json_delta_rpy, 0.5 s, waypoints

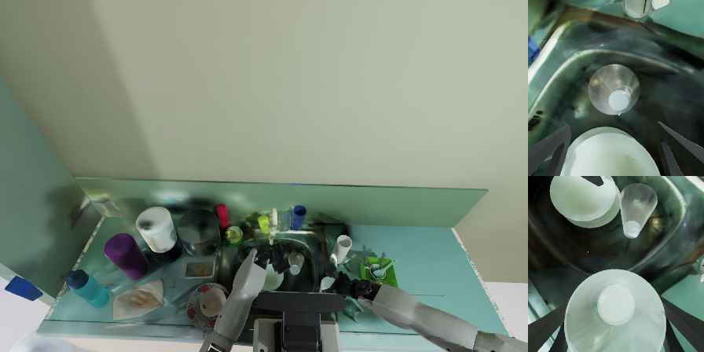R 423 -213 149, 41 47 -78, 75 -66 0, 73. L 564 -35 109, 32 -59 -74, -92 -38 -9, 81. Camera -46 69 1305, 70 1 -71, 2 -100 1

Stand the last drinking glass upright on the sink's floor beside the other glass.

{"right": {"position": {"x": 41.8, "y": 80.1, "z": -31.9}, "rotation": {"roll": 0.5, "pitch": -0.4, "yaw": 0.5}, "grip": 0.37}, "left": {"position": {"x": -58.6, "y": 76.1, "z": 5.7}, "rotation": {"roll": 11.0, "pitch": -4.8, "yaw": -5.2}, "grip": 0.74}}
